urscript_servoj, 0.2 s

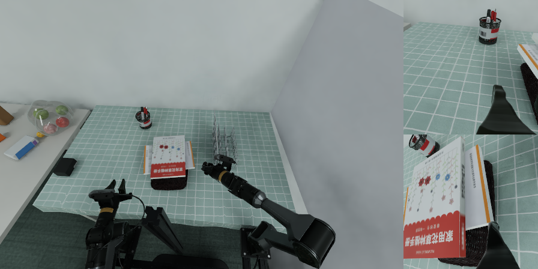R joints 44 65 -37 -33 9 82, 271 -77 179, 67 48 -57, 8 -81 -59, 37. L joints 9 2 -7 -5 22 7, 178 317 170, 96 11 -24, 11 -99 -1, 33. Camera -113 -39 904, 62 0 -79, 3 -100 3
servoj([0.7614, 1.1431, -0.6379, -0.5776, 0.1566, 1.4269]) # right
rq_move(160) # right
servoj([0.1645, 0.0279, -0.1241, -0.0902, 0.3800, 0.1251]) # left
rq_move(170) # left

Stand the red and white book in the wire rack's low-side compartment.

servoj([0.7166, 1.1816, -0.5176, -0.5824, -0.1642, 1.5671]) # right
rq_move(153) # right
rq_move(169) # left
